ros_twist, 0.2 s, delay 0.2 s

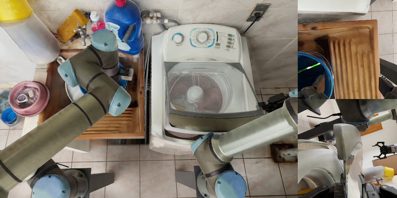R 336 -557 149, -4 98 -21, 31 21 93, 24. L 390 121 213, -15 7 -99, -98 9 16, 88. Camera 73 -22 991, 34 -2 -94, -2 -100 1

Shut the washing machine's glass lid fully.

right_twist: {linear: {x: -0.029, y: -0.002, z: -0.124}, angular: {x: -0.22, y: -0.39, z: 0.04}}
right_gripper: {position: 0.024}
left_twist: {linear: {x: 0.000, y: 0.000, z: 0.000}, angular: {x: 0.00, y: 0.00, z: 0.00}}
left_gripper: {position: 0.088}
